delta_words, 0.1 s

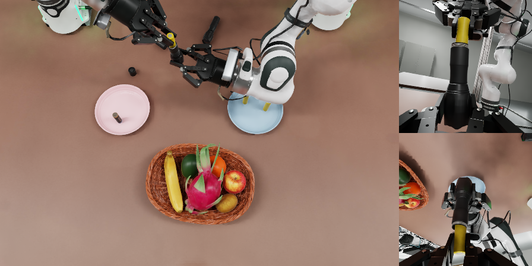R -89 670 493, 69 71 -14, 30 -11 95, 18. L -81 776 506, -94 -24 24, 29 -18 94, 37. Camera 1050, -2 94 33, 100 2 0

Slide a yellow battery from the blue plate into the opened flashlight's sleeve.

R left 1 down 5 near 1 tipaway 3 tipright 2 close 18 L right 0 close 37
